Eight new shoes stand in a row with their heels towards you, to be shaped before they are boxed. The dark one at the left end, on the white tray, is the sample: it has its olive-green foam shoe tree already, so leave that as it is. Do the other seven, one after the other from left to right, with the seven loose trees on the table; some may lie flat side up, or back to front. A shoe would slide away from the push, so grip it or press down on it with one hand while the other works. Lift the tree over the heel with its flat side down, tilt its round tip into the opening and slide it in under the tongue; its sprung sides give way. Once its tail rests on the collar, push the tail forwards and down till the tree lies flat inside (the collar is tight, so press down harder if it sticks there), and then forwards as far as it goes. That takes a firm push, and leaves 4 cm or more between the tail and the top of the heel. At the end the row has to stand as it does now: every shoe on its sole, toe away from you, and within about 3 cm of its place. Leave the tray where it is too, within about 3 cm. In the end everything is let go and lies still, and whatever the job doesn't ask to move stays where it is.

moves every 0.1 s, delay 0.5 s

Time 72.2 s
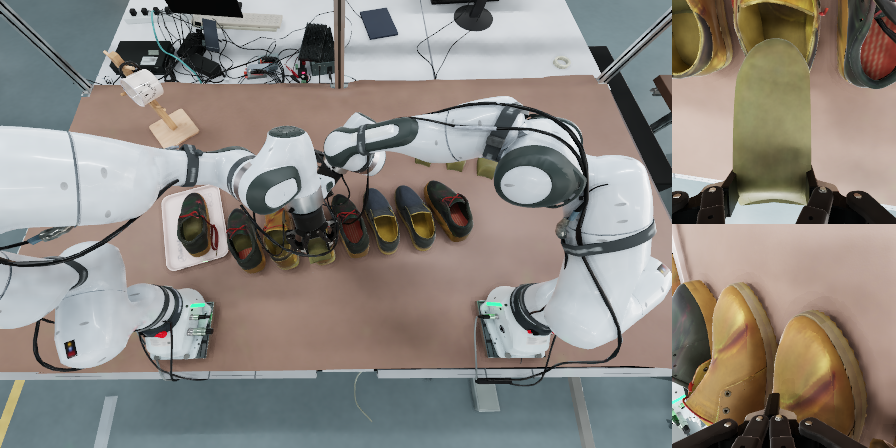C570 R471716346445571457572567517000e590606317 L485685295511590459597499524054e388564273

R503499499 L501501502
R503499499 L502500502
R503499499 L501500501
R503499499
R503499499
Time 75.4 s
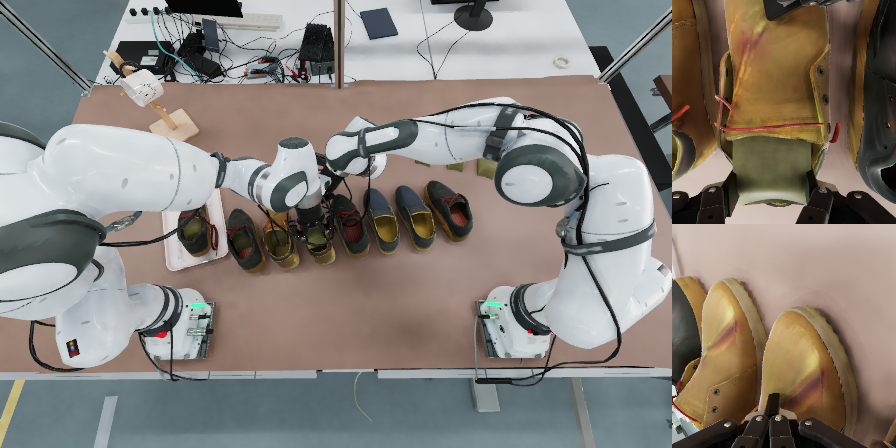C570 R473719345445572457573566518000e591606317 L481712314507594466597502525054e405572281

R498513500 L499501502
R498513500 L499501500
R498513500
R498513500 L501500498
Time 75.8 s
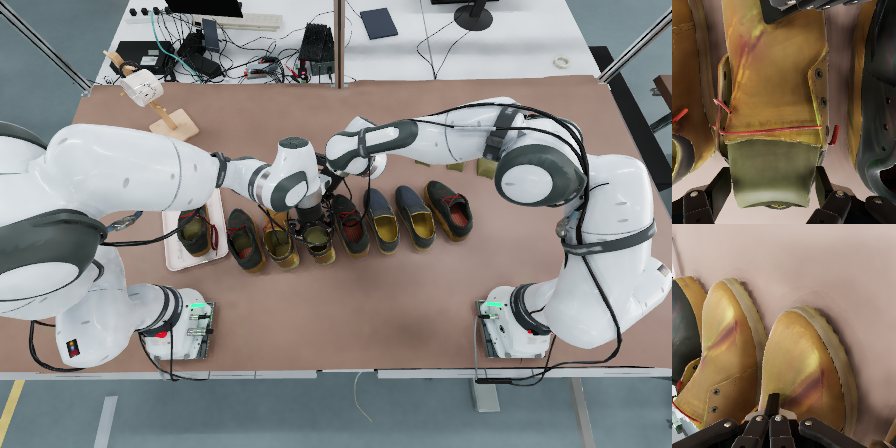C570 R473719345445572457573566518000e591606317 L481712314507594466597501524076e405572282

R498513500 L501500498
R498513500 L501500498
R498513500
R498513500 L501495497502500500500
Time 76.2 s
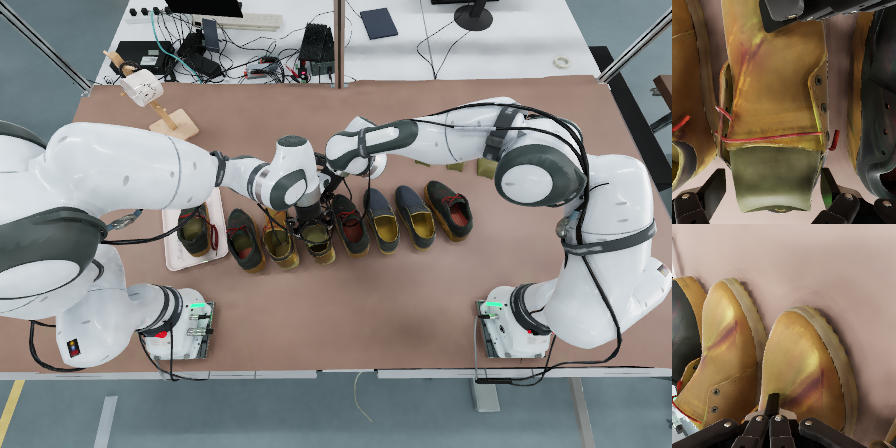C570 R473719345445572457573566518000e591606317 L480712315508594466597501523080e405572282

R498513500 L501490495504500501500
R498513500 L502483490510500502500
R498513500 L501477485513499504500
R498513500 L500476482512499503500
R498513500 L498477480511499502500
R498513500 L495481482511498502500
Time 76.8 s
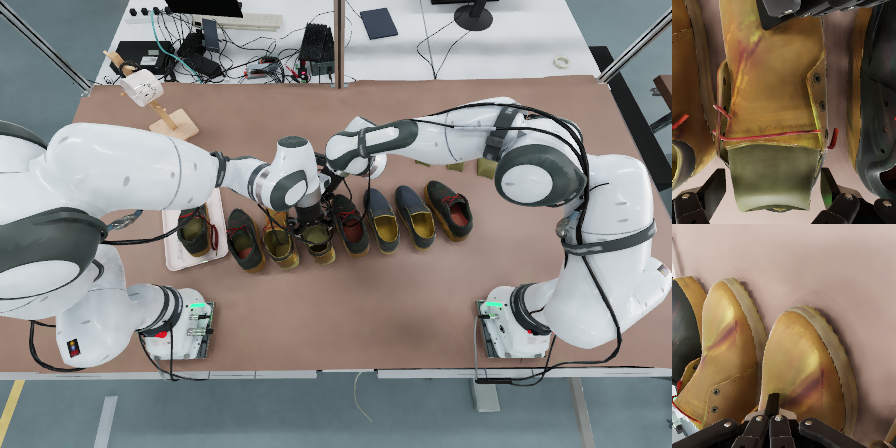C570 R473719345445572457573566518000e591606317 L481712315508594466597500523080e405572282

R498513500 L494484485511498502500
R498513500 L494487486510498502500
R498513500 L495488488508498501500
R498513500 L495489489507498501500
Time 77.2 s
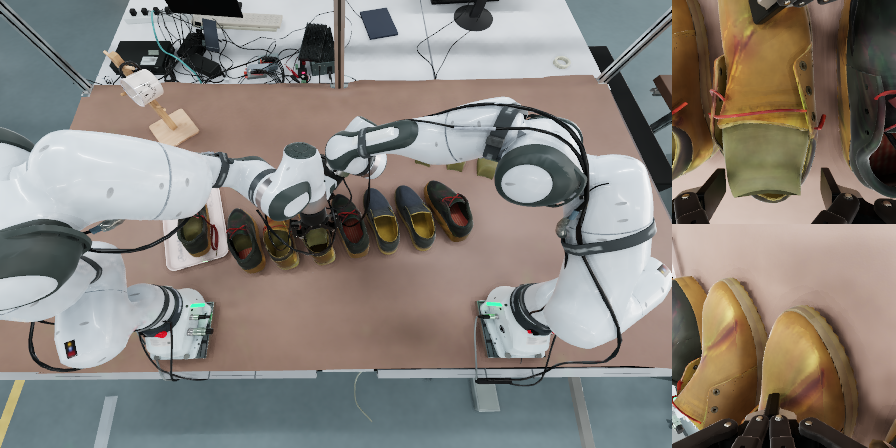C570 R473719345445572457573566518000e591606317 L483709313504597477598501521080e403570279

R498513500 L495489489507498501500
R498513500 L495489489508498501500
R498513500 L495490490506498501460
R498513500 L495491491503498500460
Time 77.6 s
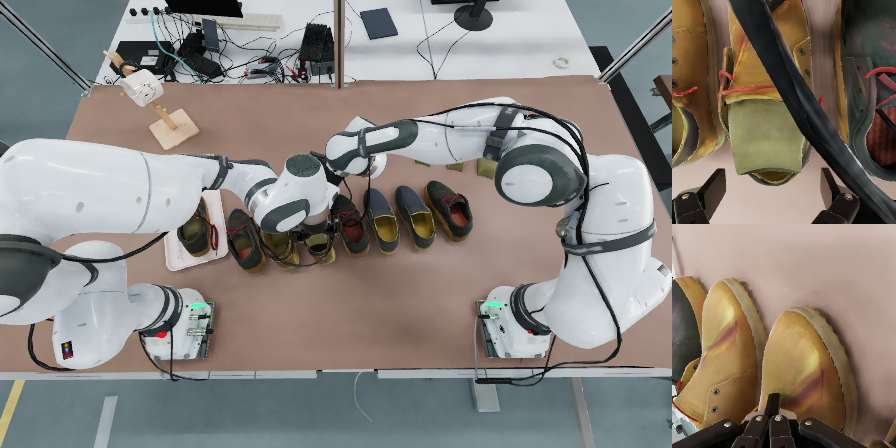C570 R473719345445572457573566518000e591606317 L484706310502599486598501520080e399568275

R498513500 L494492494502498499460
R498513500 L494493497501498500460
R498513500 L494494497501498500460
R498513500 L494494497501498500461
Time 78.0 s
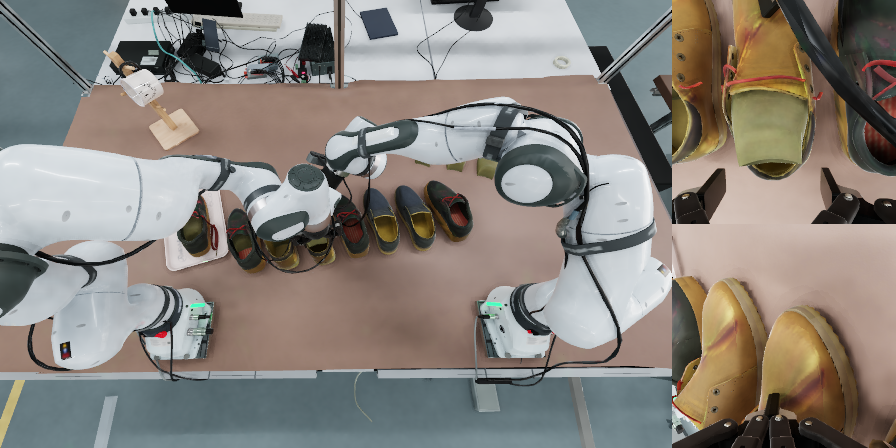C570 R473719345445572457573566518000e591606317 L484704308500600494598501520080e397567274

R498513500 L494494497501498500473
R498513500 L495495497501499500489
R498513500 L497497498
R498513500 L498499500
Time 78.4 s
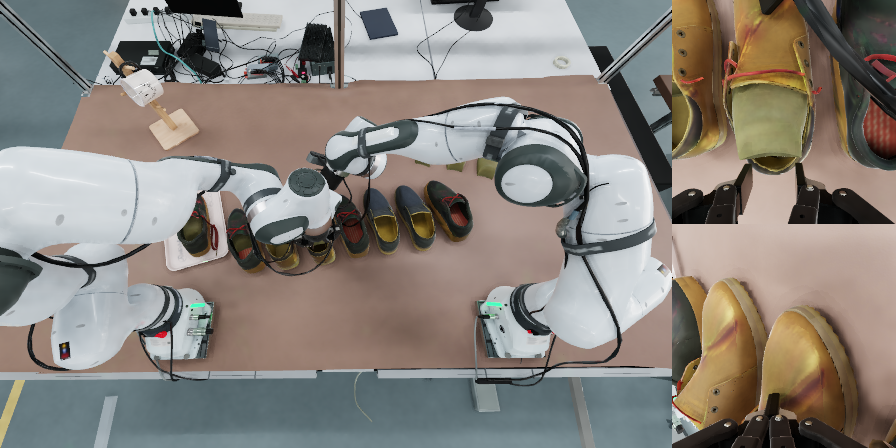C570 R473719345445572457573566518000e591606317 L484704307500600496598501520033e396567273

R498513500
R498513500 L501501502
R498513500 L501501501
R498513500 L502501501
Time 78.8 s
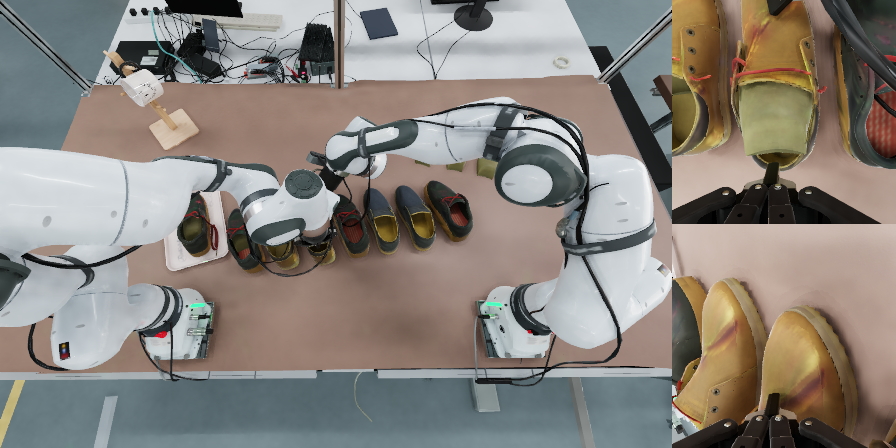C570 R473719345445572457573566518000e591606317 L483702306500600497598500522000e394566273

R498513500 L502501500
R498513500 L502501501
R498513500 L502501501
R498513500 L502501501
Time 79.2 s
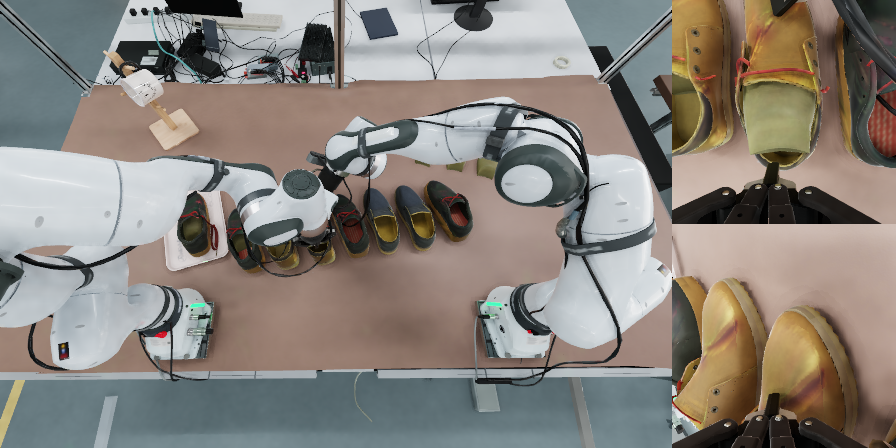C570 R473719345445572457573566518000e591606317 L482702306500600497598500522000e393566272

R498513500 L502501501
R498513500 L501501501
R498513500 L502501501
R498513500 L502501501
R498513500 L501501501
R498513500 L501502501
R498513500
R498513500
R498513500
R498513500
R498513500
R498513500
R498513500
R498513500 L499503502
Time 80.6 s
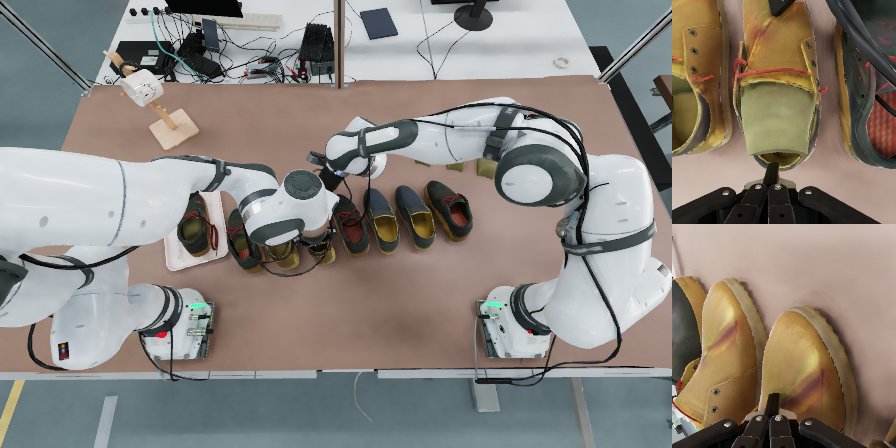C570 R473719345445572457573566518000e591606317 L483702306500600497598501522000e394566273

R498513500 L498506505
R498513500 L497513508502500500500
R498513500 L497518511
R498513500 L499522511504500500500
R498513500 L499524510504500500500
R498513500 L500525509504500500500
R498513500 L500525508504500499500
R498513500 L500524508504500499500
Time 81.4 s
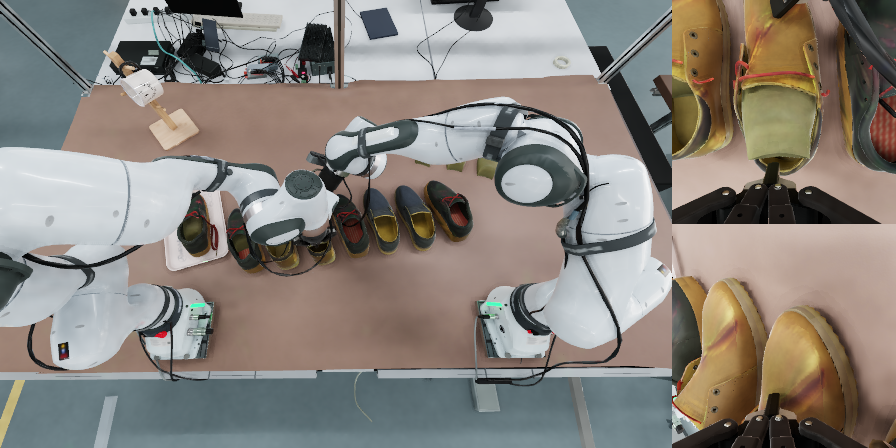C570 R473719345445572457573566518000e591606317 L482704307499600497598501522000e395566273

R498513500 L500524508504499499500
R498513500 L500523507504499499500
R498513500 L500523506504499500500
R498513500 L500523503504499500500
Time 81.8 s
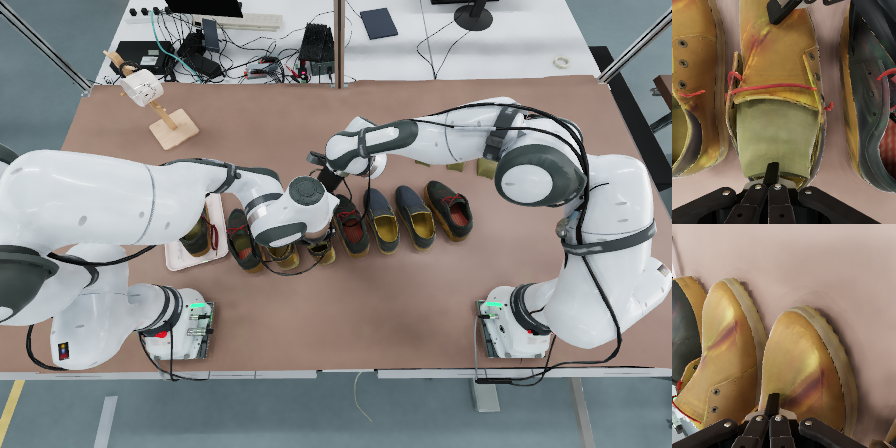C570 R473719345445572457573566518000e591606317 L482710309498600501598502521000e400568274

R498513500 L501524501504500500500
R498513500 L501520502504500500500
R498513500 L500516505504500499500
R498513500 L498509511503499499500
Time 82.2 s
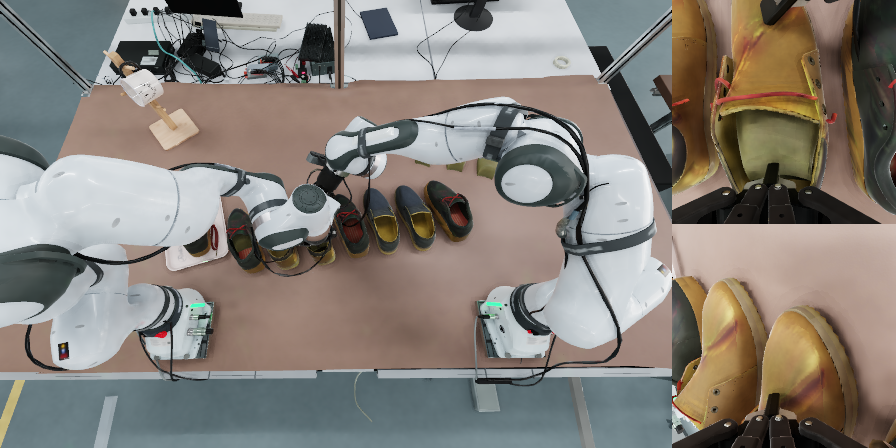C570 R473719345445572457573566518000e591606317 L482716311498600504598501521000e405570275

R498513500 L496504517503499499500
R498513500 L495501521503499500500
R498513500 L495500521503499499500
R498513500 L496500517
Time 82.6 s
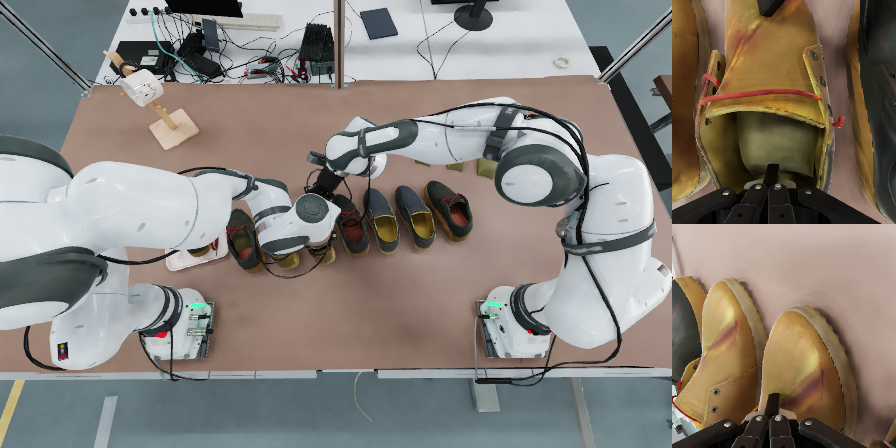C570 R473719345445572457573566518000e591606317 L482722311497600507598502521000e409572275

R498513500 L496501514
R498513500 L497500513
R498513500 L496500514502500499500
R498513500 L496500513
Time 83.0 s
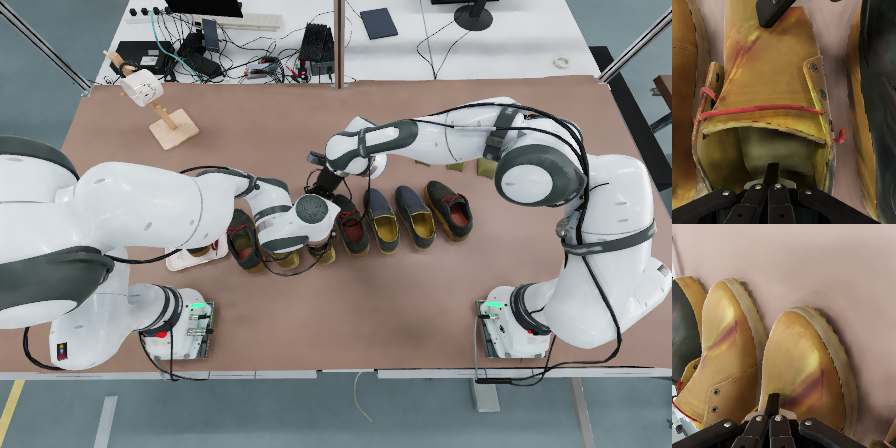C570 R473719345445572457573566518000e591606317 L481722314496599509598501522000e410573276

R498513500 L496500512
R498513500 L495500512
R498513500 L496500510
R498513500 L496500509
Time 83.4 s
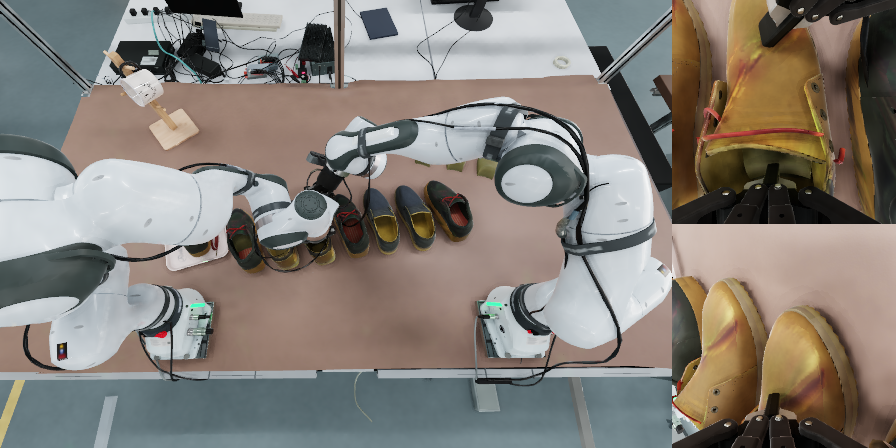C570 R473719345445572457573566518000e591606317 L481722317496599510597501522000e410573276

R498513500 L496500508
R498513500 L496501507
R498513500 L496501507
R498513500 L497501506
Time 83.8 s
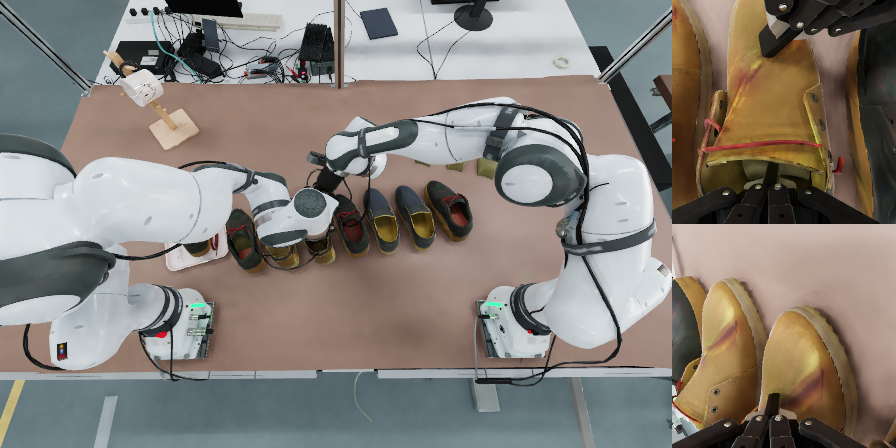C570 R473719345445572457573566518000e591606317 L480722319496599511597501523000e410573276

R498513500 L497501504
R498513500 L497501502
R498513500 L497501499
R498513500 L497501498
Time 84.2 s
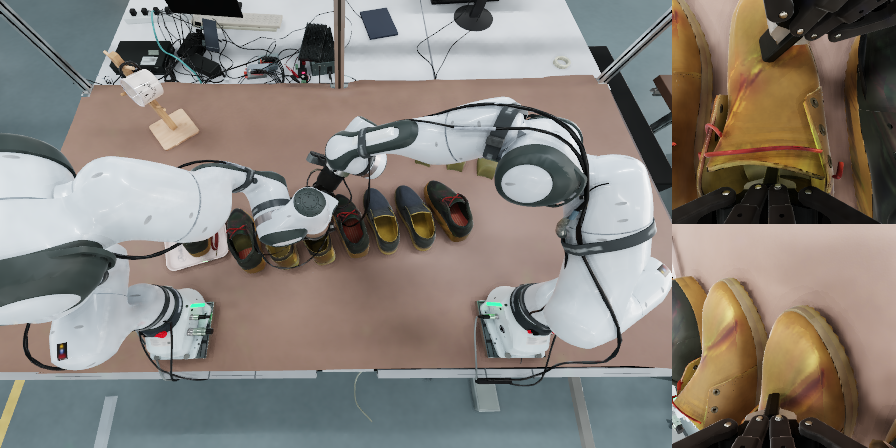C570 R473719345445572457573566518000e591606317 L480722319496599512597501523000e409573276

R498513500 L498501498
R498513500 L498501498
R498513500 L498501498
R498513500 L498501498
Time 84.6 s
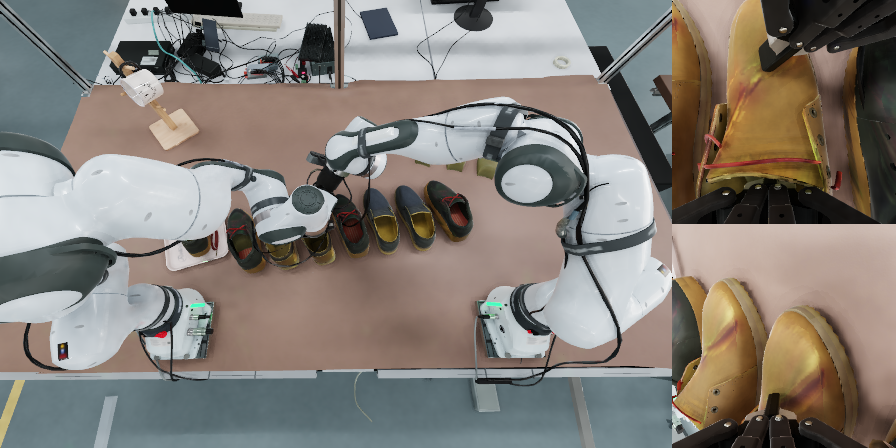C570 R473719345445572457573566518000e591606317 L480721321497599512597500523000e409573277

R498513500 L498501498
R498513500 L498501498
R498513500 L498501498
R498510500 L499500496
R498508500 L500500493
R500498502 L501494489499500500500
R502488504 L503489484498500500500
R509472510 L504471482495500500500
R515457515501501500500 L505453480493500499500
R528450525505497497500 L507433486490500496500
R540448530509494495500 L510420492488500493500
R554464539514491491540 L515426512488501484500
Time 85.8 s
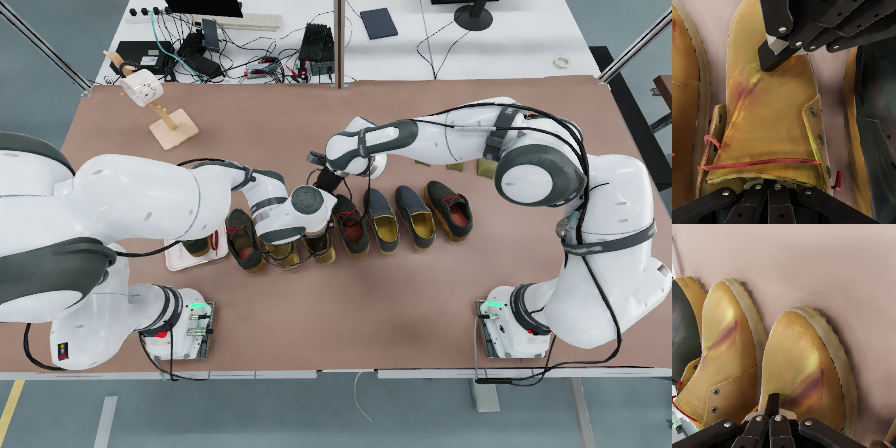C570 R473719345445572457573566518000e591606317 L480722321498599512598500522000e409573277

R563480544518490488540 L519437528489502475500
R567495547520489487540 L518462532491502473500
R567502548521488487540 L516482530494502474500
R567504550522487488540 L516495523495501476500
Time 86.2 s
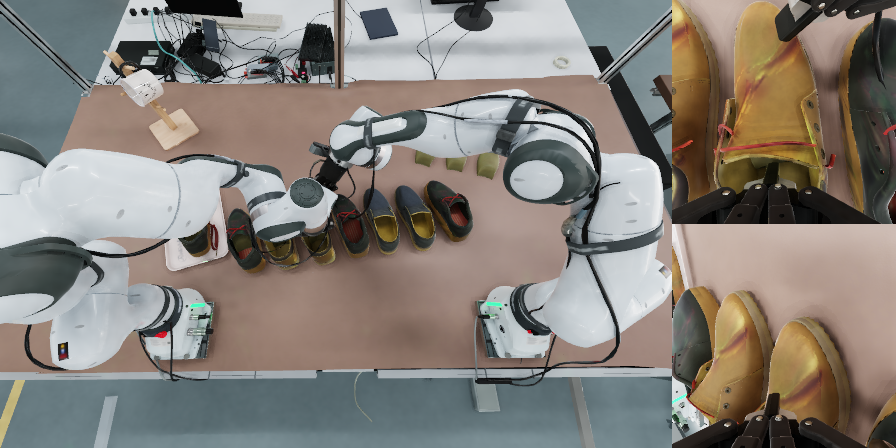C570 R476712351445573459572566520000e594602317 L480713320498600508598500521000e403570276

R567503552523487488540 L519500518496501477500
R566501554523487488540 L522503520496501478500
R565499554524487488528 L523504523496502478500
R562500552523487489516 L526504526496502478500
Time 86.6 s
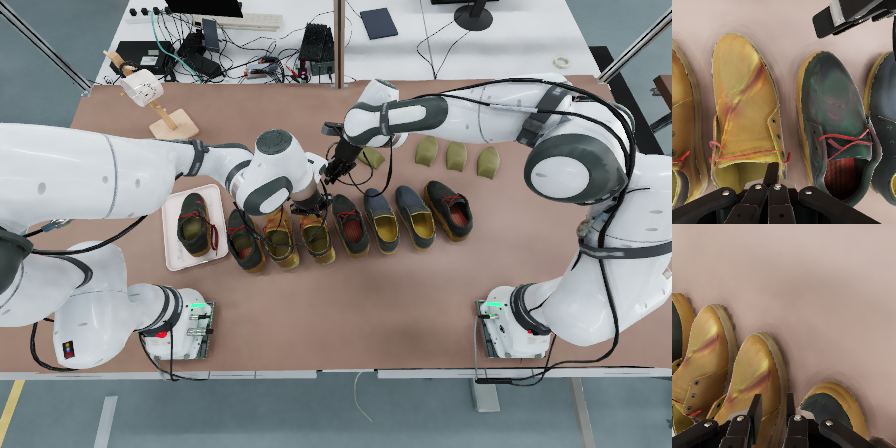C570 R494708367457585469576553539030e599595314 L484696331520598498596480519000e392566276

R558501549522487489500 L530503527496502477500
R550513541520489490500 L534502526495502476500
R543524536517490491500 L536501525495503476500
R530527524512494494500 L533497516496502482500
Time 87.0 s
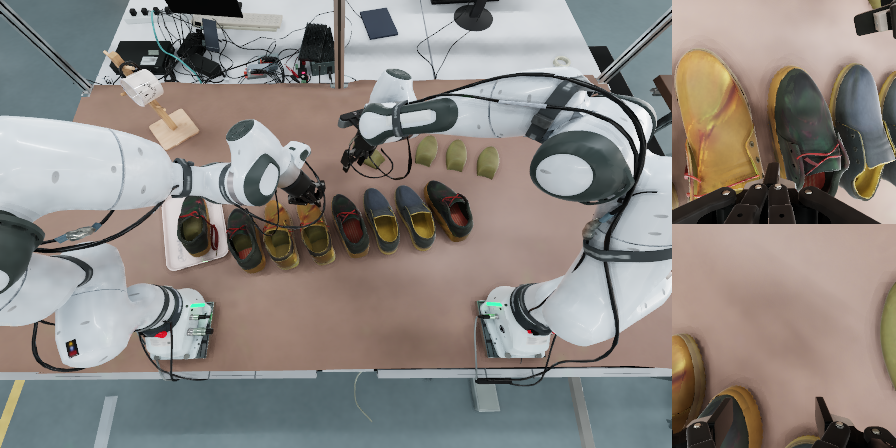C570 R512712381470594483575535557072e601593313 L485696338540591495590461519000e392566278

R518527518508496496500 L531494508497501488500
R507517512505498498500 L530490499497501492500
R500507509503499498500 L530487494498501492500
R497498508 L528487492498501493500
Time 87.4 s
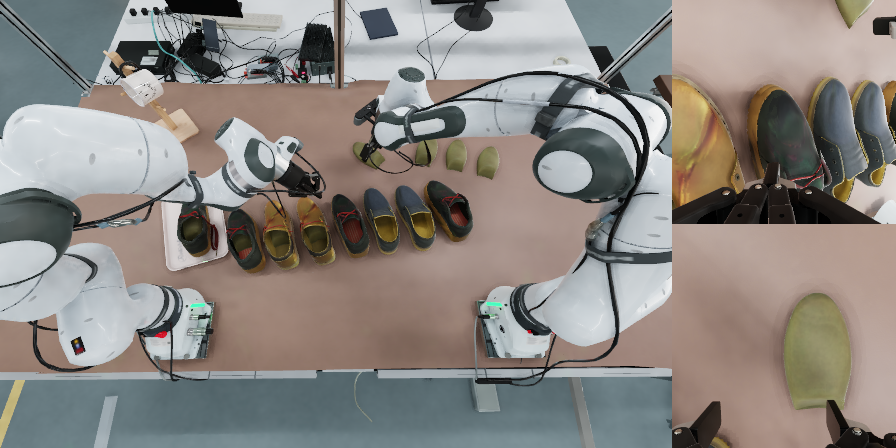C570 R531716398482598501569512572088e603591313 L486700347557582492581445518000e397569283

R496493508 L525488493497500493500
R496492508 L520490495498500495500
R497492509 L513494498499500497500
R497493508 L506498500
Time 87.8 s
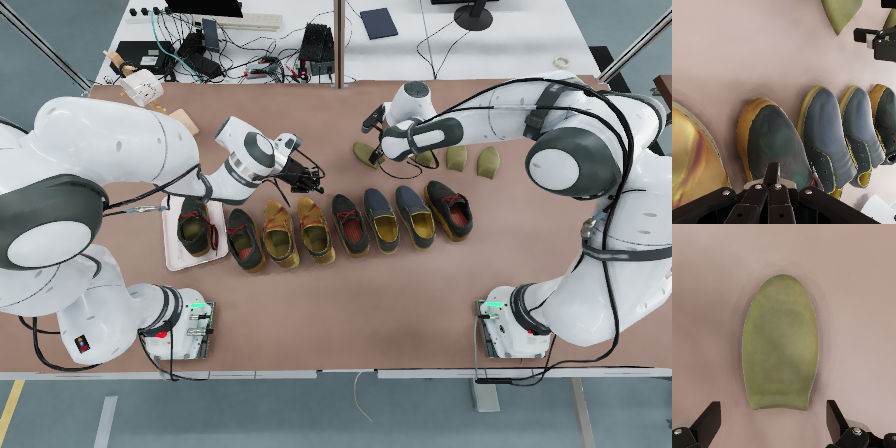C570 R540725402486599509565502576088e603594315 L487703353564576490576438518000e401572288

R498494505
R499497502 L499502500
L499502500
R502500498
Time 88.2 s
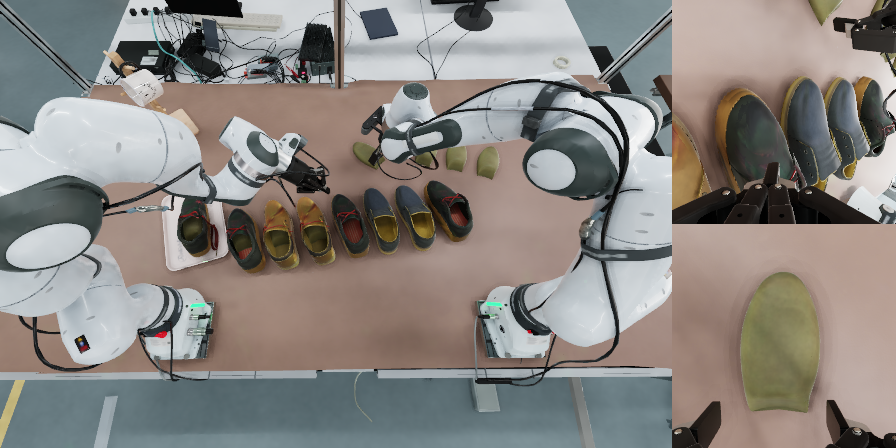C570 R540727403486599510564501576088e603594316 L493699351568572488573434519000e402572288

R501500499
R501500499
hold
hold
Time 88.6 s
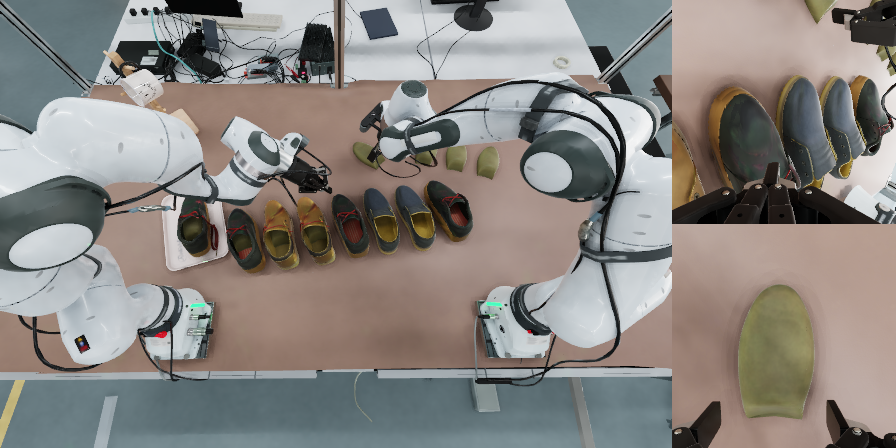C570 R539725405487598512564499577088e602594315 L494699351569571488572433519000e402572288

R500505500
R499510501
R498518501500501500500
R497526502500502501500
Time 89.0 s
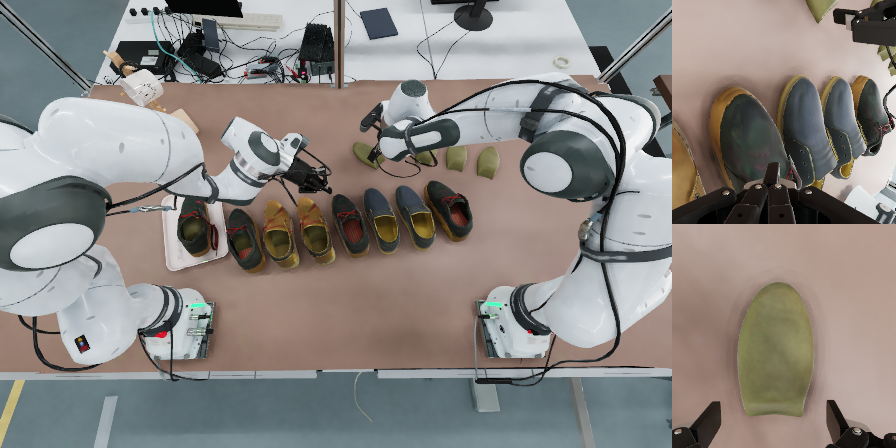C570 R540725404488599511565500576088e602594315 L494699351569572488572434519000e402572288

R496529504
R495528506
R494521507
R494513507
R494507507
R495504506
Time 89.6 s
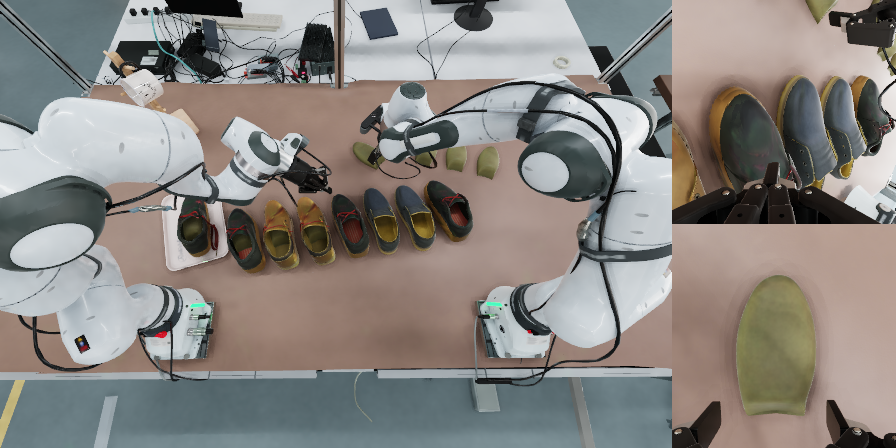C570 R540727404488599510565500576088e601595316 L494699351569572488572434519000e402572288

R495504505
R496505504
R497505503501501500460
R498504502500501500460
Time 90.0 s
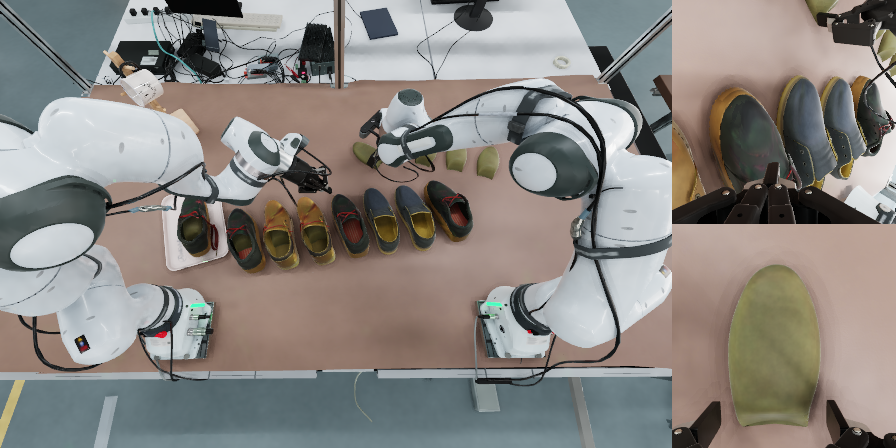C570 R540733404488599510566500575088e600599318 L494699351569572488572434519000e402572288

R500502501500500500460
R501500501500500500460
R502501498500500500460
R502502497499500500460
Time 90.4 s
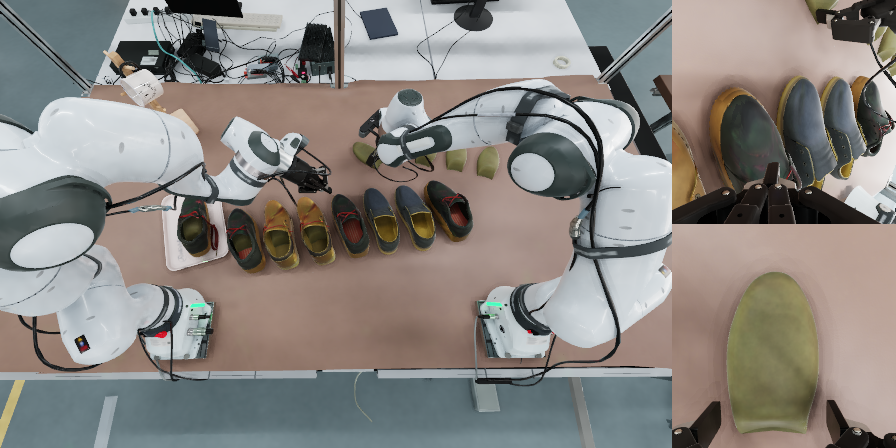C570 R539733405487599511566500575088e600600318 L494699351569572488572434519000e402572288

R502502497499500500460
R502502497499500500460
R502502497
R502502497
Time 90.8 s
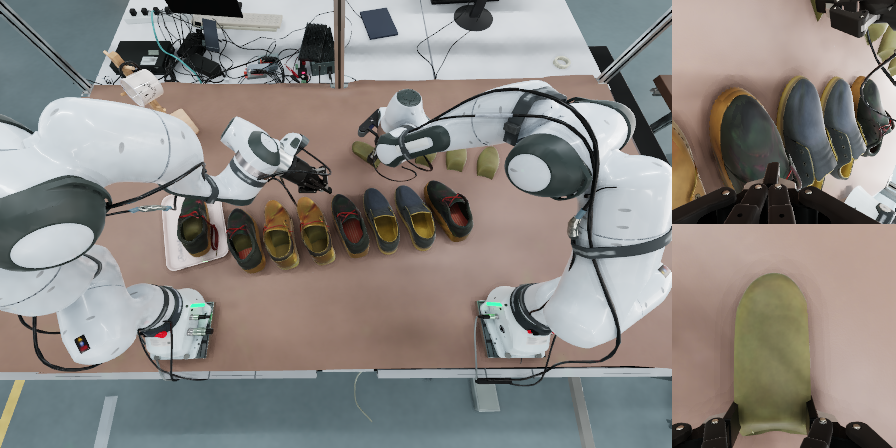C570 R538733406487598512567500575054e599600319 L494699351569572488572434519000e402572288

R502502497
R502502497
R502496496
R502489495
R502474490
R502459485498501499490
R500443468495504497490
R498430453493507496490
R495424436492510494490
R494425424491512493490
R496430421491512493490
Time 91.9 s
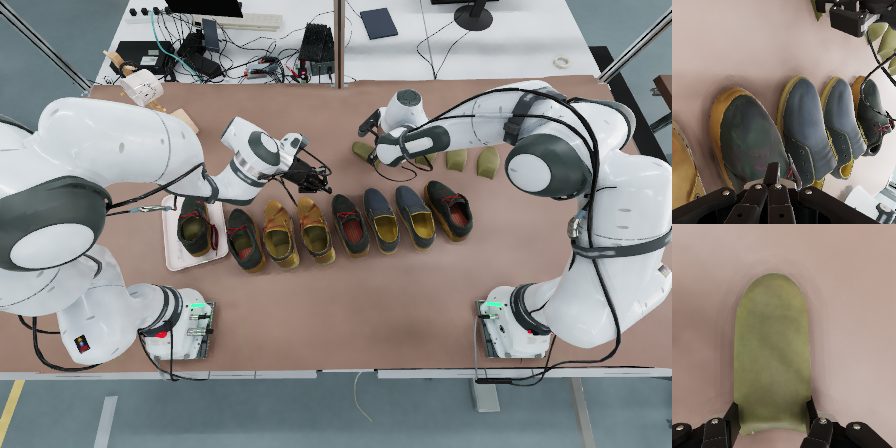C570 R539733406487599511567500575054e599599318 L494699351569572488572434519000e402572288

R499436424491512493490
R501440427491512493490
R500442427490513493490
R496448423490513494490
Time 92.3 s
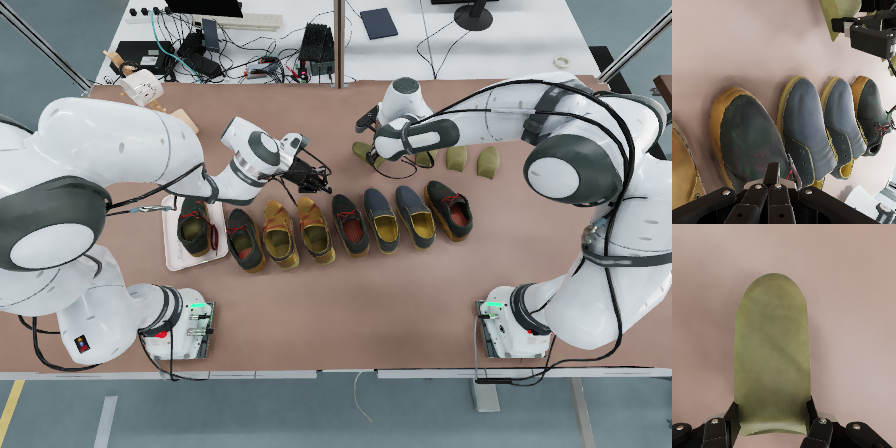C570 R536719395492600504572503570054e601591311 L494699351569572488572434519000e402572288

R491453419489513495490
R487461417490513495490 L505502499
R486467417490513495490 L511505499
R485470416490513495490 L524512498
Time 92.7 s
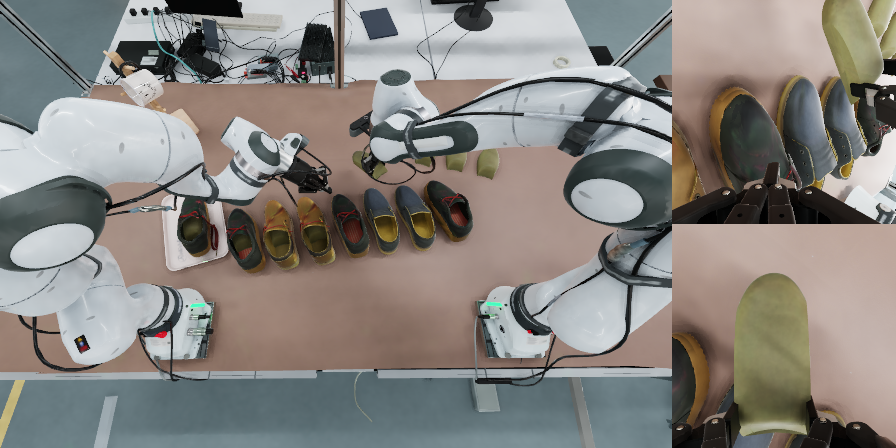C570 R534704373501600493580503560054e602580298 L494699351569572488572434519000e402572288

R484471414489513495490 L535520498
R484472414489513495490 L537529500
R485472413489513495490 L534536502
R487479420492511496490 L524536504
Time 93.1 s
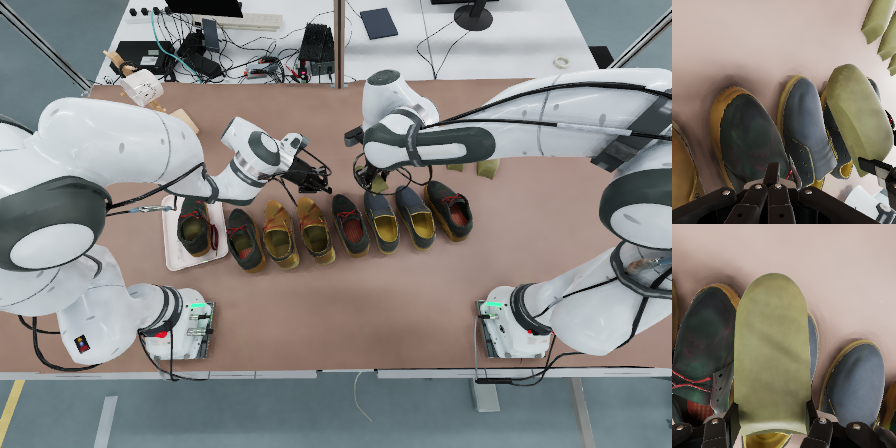C570 R531694353507598483586502550054e604575291 L494699351569572488572434519000e402572288

R490486426494509497490 L515533506
R495492441496506499490 L509525507
R499496454498504501490 L506518506
R500494473499503502490 L505512505
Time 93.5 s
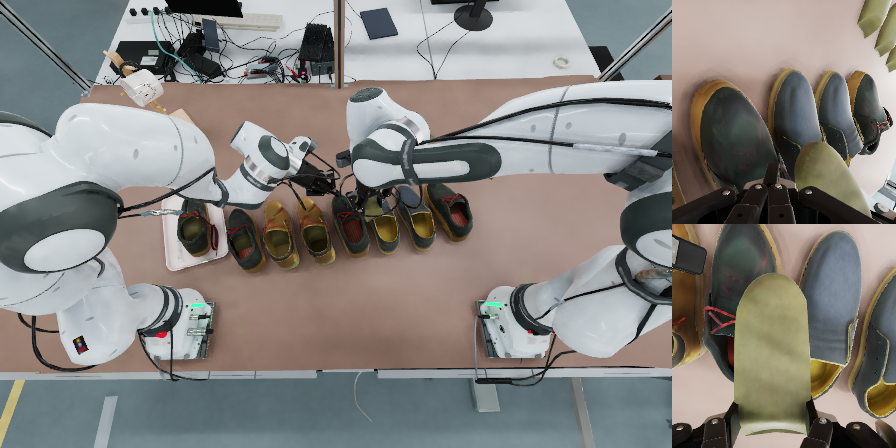C570 R524689329512595470592501539054e604572285 L500700349569571488572433519000e405574288

R501491486500503503490 L505508504
R500488493501503503490 L505507504
R499486495501502503490 L504507504
R499486495501502503490 L504508504
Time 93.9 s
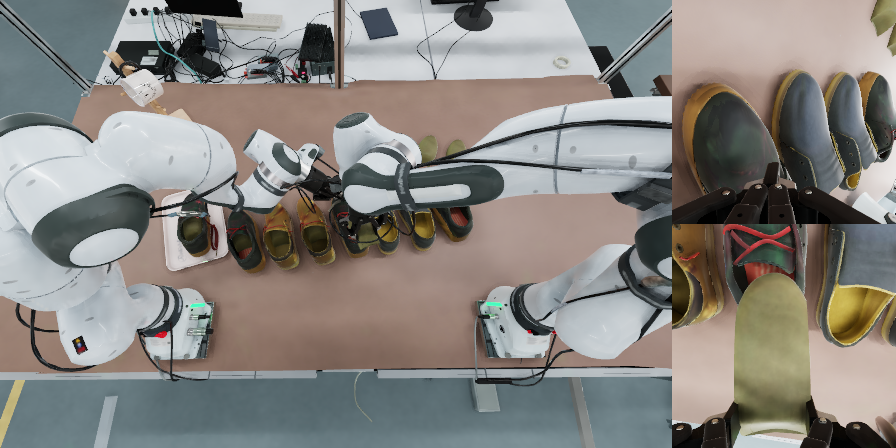C570 R519688305515591461595498530054e604571281 L505709349568572488573434519000e412579291

R499486495501502503490 L504508503
R500488496501502503490 L503506503
R501491496 L502504502
R501496497 L500501502
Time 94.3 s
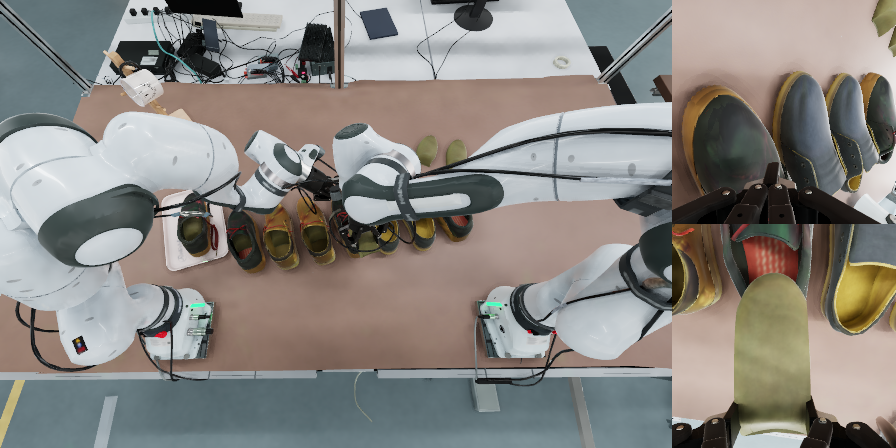C570 R520690301515590460595497530054e604571279 L505710349569572488573434519000e413580291

hold
R499503500 L499498500
R498504500 L499497499
R497503501 L500498498
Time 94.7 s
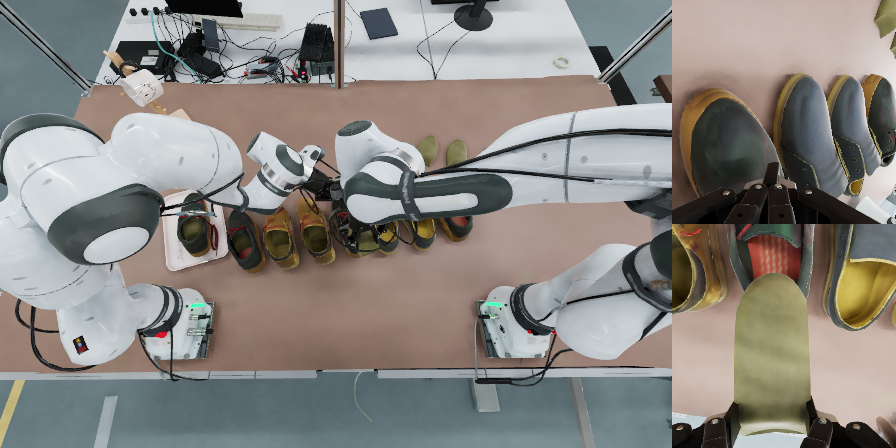C570 R519687301513591460596499529054e605570278 L506711349569572488573434519000e414581292

R497502501 L500498498
R497502501 L500498498
R497502501 L499498498
R497502501 L499498499
